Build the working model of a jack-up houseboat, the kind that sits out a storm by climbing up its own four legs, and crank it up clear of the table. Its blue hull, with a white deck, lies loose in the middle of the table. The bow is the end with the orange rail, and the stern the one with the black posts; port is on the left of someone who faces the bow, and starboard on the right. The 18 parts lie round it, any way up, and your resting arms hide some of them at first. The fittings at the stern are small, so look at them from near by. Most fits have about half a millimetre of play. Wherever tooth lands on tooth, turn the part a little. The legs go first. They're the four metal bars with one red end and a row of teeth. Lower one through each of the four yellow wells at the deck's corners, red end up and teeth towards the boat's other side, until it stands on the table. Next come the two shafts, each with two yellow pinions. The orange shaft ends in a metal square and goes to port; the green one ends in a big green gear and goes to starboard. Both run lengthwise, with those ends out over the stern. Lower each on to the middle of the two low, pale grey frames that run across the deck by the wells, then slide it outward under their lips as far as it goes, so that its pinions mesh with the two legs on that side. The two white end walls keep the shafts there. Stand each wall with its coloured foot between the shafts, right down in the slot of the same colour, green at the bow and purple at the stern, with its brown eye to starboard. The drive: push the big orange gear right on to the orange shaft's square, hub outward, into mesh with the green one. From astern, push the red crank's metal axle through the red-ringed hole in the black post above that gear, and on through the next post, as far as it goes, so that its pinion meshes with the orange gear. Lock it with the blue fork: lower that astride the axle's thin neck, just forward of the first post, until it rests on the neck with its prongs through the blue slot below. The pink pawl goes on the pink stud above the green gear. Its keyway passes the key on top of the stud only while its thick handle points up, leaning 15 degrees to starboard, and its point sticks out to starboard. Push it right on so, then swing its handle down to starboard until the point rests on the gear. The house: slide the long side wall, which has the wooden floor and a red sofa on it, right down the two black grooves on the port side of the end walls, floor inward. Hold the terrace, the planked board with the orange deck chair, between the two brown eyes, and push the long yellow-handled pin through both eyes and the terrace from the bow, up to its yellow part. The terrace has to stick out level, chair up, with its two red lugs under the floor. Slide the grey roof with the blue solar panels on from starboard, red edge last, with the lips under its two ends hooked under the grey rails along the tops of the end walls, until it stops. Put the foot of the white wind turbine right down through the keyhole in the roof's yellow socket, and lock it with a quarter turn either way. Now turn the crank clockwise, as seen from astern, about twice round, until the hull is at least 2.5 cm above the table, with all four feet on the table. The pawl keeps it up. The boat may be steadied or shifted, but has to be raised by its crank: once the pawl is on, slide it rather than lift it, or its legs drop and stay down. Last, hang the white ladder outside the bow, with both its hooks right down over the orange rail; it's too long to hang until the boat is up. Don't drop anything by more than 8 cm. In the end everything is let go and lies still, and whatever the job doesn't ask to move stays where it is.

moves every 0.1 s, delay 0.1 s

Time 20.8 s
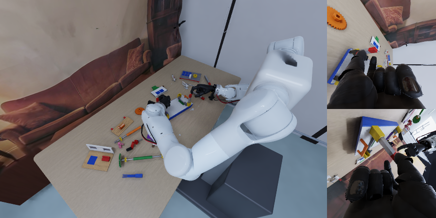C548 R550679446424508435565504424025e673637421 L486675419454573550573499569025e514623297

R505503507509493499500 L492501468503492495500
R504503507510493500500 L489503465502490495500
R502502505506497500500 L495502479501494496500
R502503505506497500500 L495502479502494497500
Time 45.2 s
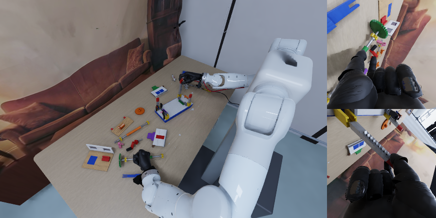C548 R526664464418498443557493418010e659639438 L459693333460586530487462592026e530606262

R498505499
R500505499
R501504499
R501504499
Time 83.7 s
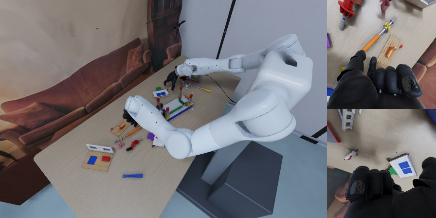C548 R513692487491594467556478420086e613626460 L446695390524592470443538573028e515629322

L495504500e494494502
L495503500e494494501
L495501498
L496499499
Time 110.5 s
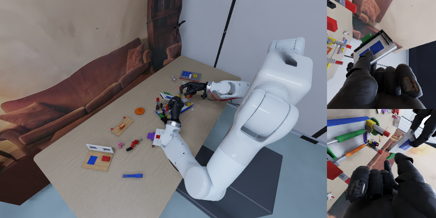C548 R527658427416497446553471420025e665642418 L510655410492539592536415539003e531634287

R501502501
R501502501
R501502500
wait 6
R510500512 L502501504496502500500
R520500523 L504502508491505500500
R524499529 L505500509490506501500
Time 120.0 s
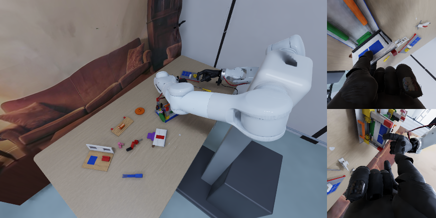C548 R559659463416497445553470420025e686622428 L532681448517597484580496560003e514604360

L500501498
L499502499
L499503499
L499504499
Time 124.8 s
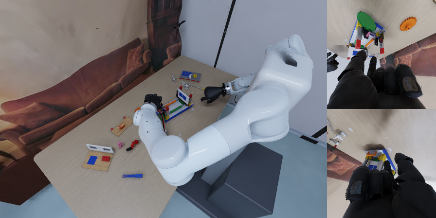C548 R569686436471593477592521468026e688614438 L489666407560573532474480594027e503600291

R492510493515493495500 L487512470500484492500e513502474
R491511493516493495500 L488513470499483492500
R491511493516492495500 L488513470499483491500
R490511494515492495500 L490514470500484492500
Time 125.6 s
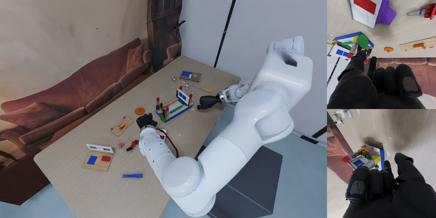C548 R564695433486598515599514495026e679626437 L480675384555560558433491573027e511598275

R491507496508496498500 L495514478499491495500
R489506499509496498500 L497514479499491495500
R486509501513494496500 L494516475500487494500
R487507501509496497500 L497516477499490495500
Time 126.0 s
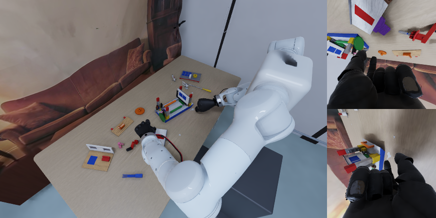C548 R560698433490595530599509505026e674630436 L477680375549556567421497561027e513597272

R486506502508496497500 L500517478499491495500
R484507503511495497500 L498518475500489495500
R484507502511495497500 L500522473499489494500
R491504500505497498500 L500519478499492495500
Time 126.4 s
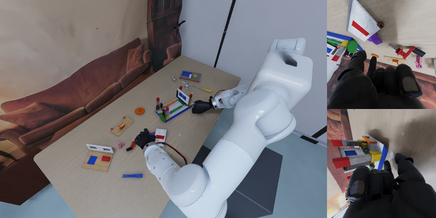C548 R555702434492590543599503513026e668635435 L476687366543552574412503548027e515597270

R496500500 L501515483499494497500
R498499500 L501512486500495498500
L501510489500496498500
L501508491500497498500
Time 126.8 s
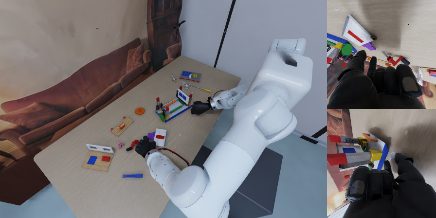C548 R553702434493589546599501514026e666637435 L476693359538551577409508540027e516598270

L501506494500497498500
L501506494500497498500
L501506495
L501506494499498499500
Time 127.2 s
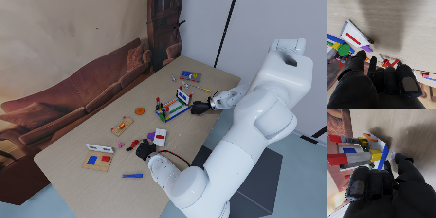C548 R553702434492589546599501514026e666637435 L476696356536550579407510536027e516598269

L501505495
L501503497
L500501498
L500501499
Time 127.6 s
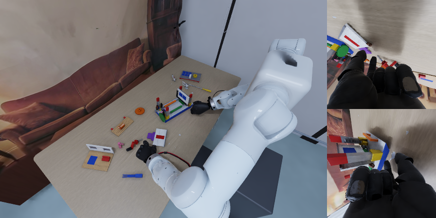C548 R553702434492589546599501514026e666637435 L476697355535550579407511535027e517599269

hold
hold
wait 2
R495505506
R491510512
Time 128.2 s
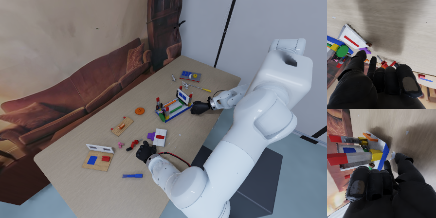C548 R553703434492589545599501514026e666637435 L476697355535550579407511535027e517599269

R491508515
R492503514501499500500
R492500513501497501500
R493500513500496500500
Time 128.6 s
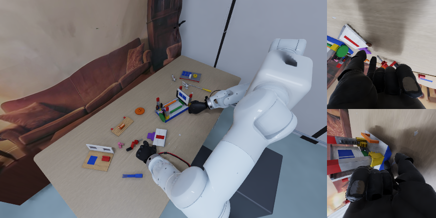C548 R549705438491589545599501516026e663638437 L476697355535550579407511535027e517599269

R494500516501495500500
R492498518502494500500
R492499518501494500500 L503507505501500499500
R492498517501495501500 L505514509
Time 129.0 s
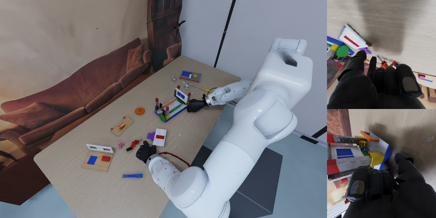C548 R546706443487589543596501526026e661636442 L476698355535550579407511535027e516600270

R492498517501495500500 L506516510
R492499517501494500500 L504514508
R491498518502494501500 L504512507
R492498517502495501500 L504511506
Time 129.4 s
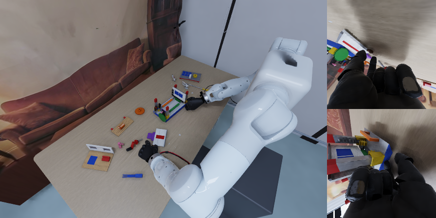C548 R543706447483589542594502534026e659635446 L478703359536549580407511535027e516604273

R492498515501495500500 L502507503500500500488
R494499513501496500500 L500502500500500500488
R495499512501497500500
R498500508
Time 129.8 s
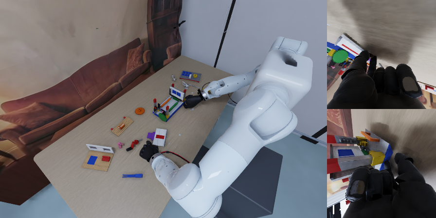C548 R539705452480589541591502541026e656634449 L479705360536549580407511535017e516607275

R497500507501498500500
R497500507501497500500
R496499509501497500500
R496499510501497500500
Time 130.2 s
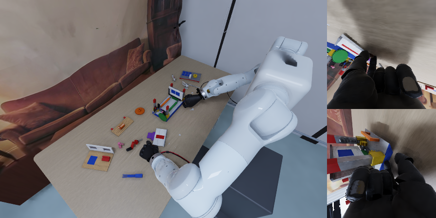C548 R538705453478589540590502544026e655633451 L479705360536549580407511535017e516607275

R498499507 L500500500500500500484
R500500505 L500500500500500500484
R501500503 L500500500500500500492
R501500503 L500500500500500500492
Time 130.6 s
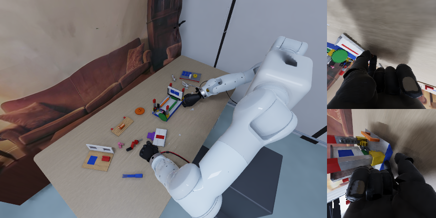C548 R537705455477589540589502546026e654633452 L479705360536549580407511535011e516606274

R501500503 L500500500500500500492
R501500503
R500500502
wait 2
L500493500
L500485500
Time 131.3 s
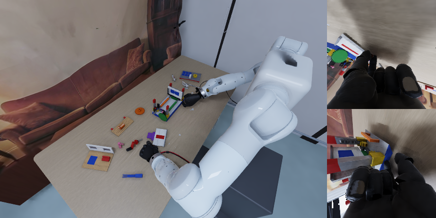C548 R537705455477589540589502546026e654633452 L479705360536549580407512535011e516606274

L498480501
L498479503
L498486503
L498494503
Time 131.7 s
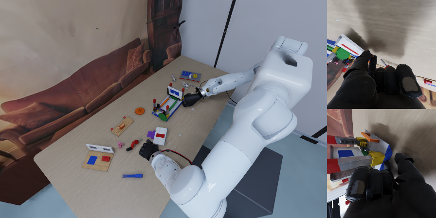C548 R537705455478589540589502546026e654633452 L480699359536549579407512535011e516602271

L498498503
L498498502
L498498502
L498498502
L499498502
hold
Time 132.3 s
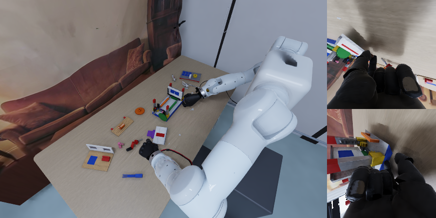C548 R537705455478589540589502546026e655632452 L479698360536549579407512535011e516601271

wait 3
R511494493 L500488502505497495492
R522489485 L500477504510494490492
R520477479497498504500 L505473511511493489492
R513465479495496509500 L512474519511493489492
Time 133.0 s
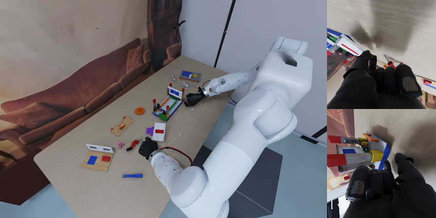C548 R543700451475588540589504546026e660628453 L479691362534536587406518529011e516599270

R503459485494494513500 L520474529511493489492
R498460486493493514500 L523474533511493489492
R496466489494494513500 L524478533509495491492
R497472490495495511500 L522483530507496493492
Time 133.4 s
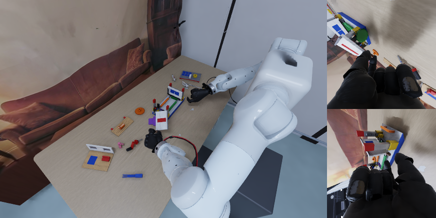C548 R542685447457585531583523551026e666622455 L486681373529519594407527524011e516599270

R497475491495495510500 L519485526507497494492
R497474491495495510500 L520486526506497494492
R497473492496495510500 L520487527506496494492
R497475492496495510500 L520487527506497494492
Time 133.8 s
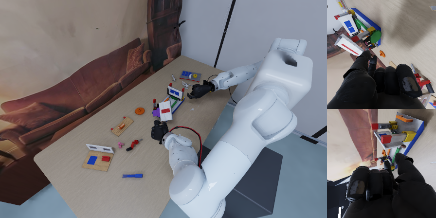C548 R540672444441578521573541555026e668619457 L494674386524506597408534521011e516604273

R497475492495495510500 L520489526505498495492e503518507
R497474491495495510500 L520489527505497495492e504521509
R496475492496496510500 L520489527505497495492
R496474492495495510500 L520490527504498496492
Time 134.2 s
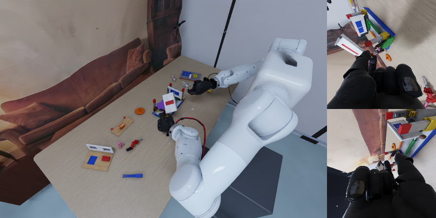C548 R539662442430570514564553556026e669618457 L501670396520498598410539519011e516610277

R496473491495495510500 L520491528504498496492
R496474493496496510500 L521492527504498496492
R496474492495496510500 L520492526504498496492
R496476493495496509500 L518493523503498496492
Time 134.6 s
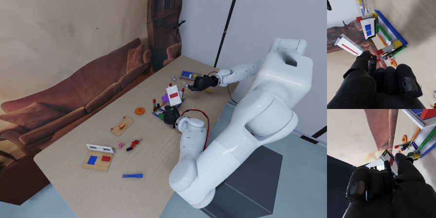C548 R537652438420560505551565556026e668619457 L509666408517492598411542519011e517618283

R496480494497496508500 L515494519503498497492
R497484496498497507500 L512495515503499498492e508516510
R498489497498498505500 L508498510e507512506
R494495497498499503500 L503501504
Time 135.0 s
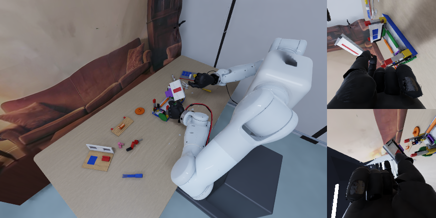C548 R536644437414551499542572555026e667621456 L514663415515487598413545519011e518625289

R491498497
R491500496499499502500
R493500497
R493500497499498501500
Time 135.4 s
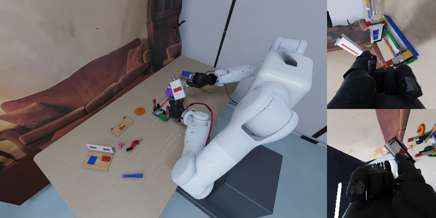C548 R532643436412548498539574554026e664624455 L515663416514487598413545519011e519626290

R493500497
R493500497499499502500
R496500497
R499501497
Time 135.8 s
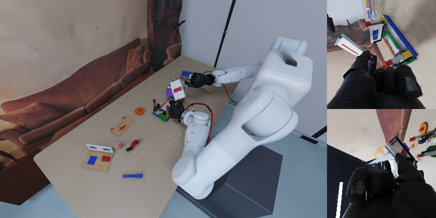C548 R530644436412547496537575554026e662627454 L515664416514487598413545519011e519626290

R500500497
R501500497
R501499497
R501500497
R500500498
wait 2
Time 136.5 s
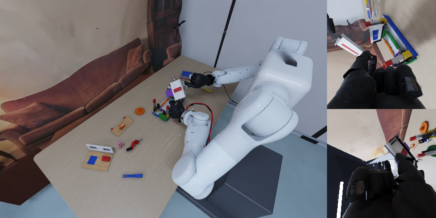C548 R530644436411546496537575554026e661628453 L515664416514487598413545519011e519626290

hold
R492506498
R486510497499501501500
R488509498
R489507500
R489505501
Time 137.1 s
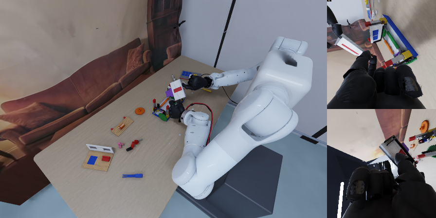C548 R525647434411545496537576553026e657631451 L515664416514487598413545519011e519626290

R490504501
R495503501
R495503500
R494503500
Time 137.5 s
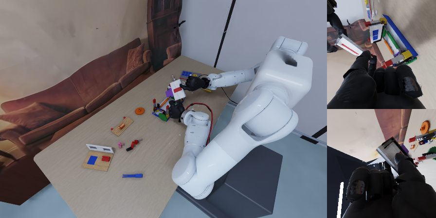C548 R522648434411545496537576553026e654634451 L515664416514487598413545519011e519626290

R493503500
R493504501
R494503500
R497502500500500500482
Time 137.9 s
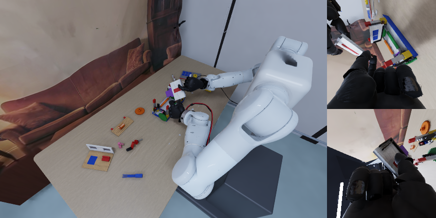C548 R519650434411545496536576553026e652635450 L515664416514487598413545519011e519626290

R499500500500500500482
R500500501500500500495
hold
hold
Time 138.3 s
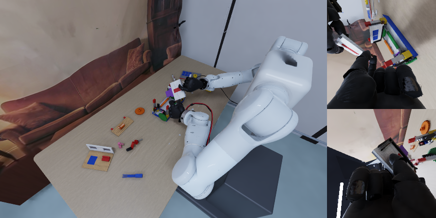C548 R519650434411545496536576553008e651635450 L515664416514487598413545519011e519626290

hold
hold
R500500501500500500492
R500500501500500500492
hold
